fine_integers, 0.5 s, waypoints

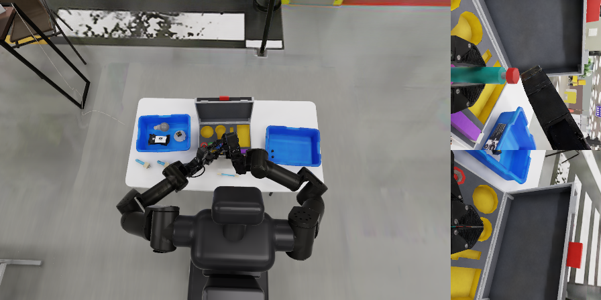R 472 47 212, 76 30 -58, 36 -93 0, 0. L 466 56 129, 72 -64 -27, -67 -75 1, 23. Camera 26 19 1330, 31 2 -95, 5 -100 0
47241,4739,21169,-26024,-4802,-13485,0,46613,5638,12915,20662,-7816,15575,2279

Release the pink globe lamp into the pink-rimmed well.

47421,4664,19685,-26031,-4794,-13500,0,46629,5700,12712,20684,-7823,15555,948
